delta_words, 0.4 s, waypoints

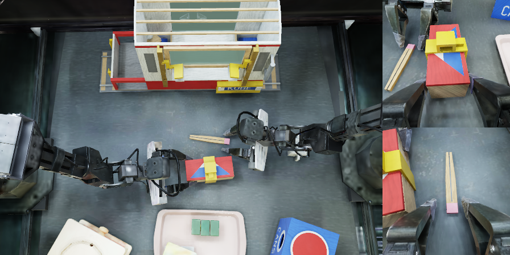R 96 960 221, -82 57 10, 13 1 99, 33. L 1 942 141, 92 39 10, 10 0 -99, 52. Camera 976, 0 96 26, 100 0 0

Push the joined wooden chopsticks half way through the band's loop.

R left 2 down 7 away 3 tipaway 0 close 1 L right 0 close 41
